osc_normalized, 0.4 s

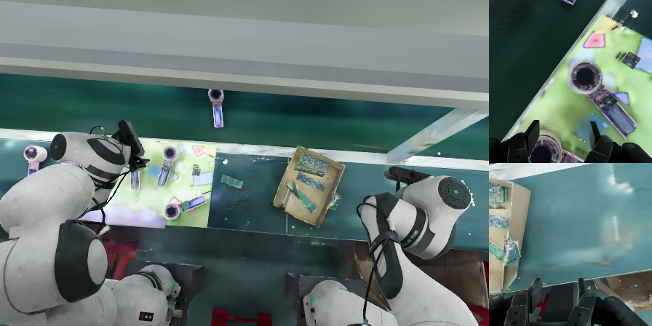R 304 -411 203, 0 0 -100, -18 -98 0, 48. L 449 392 108, 25 -28 -93, -83 -55 -5, 63. Camera 170 4 1181, 25 2 -97, 8 -100 0

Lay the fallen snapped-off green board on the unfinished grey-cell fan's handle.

[0.000, 0.000, 0.000, 0.000, 0.000, 0.000, -0.07, -0.100, -0.510, -0.111, 0.111, 0.212, 0.538, -0.17]
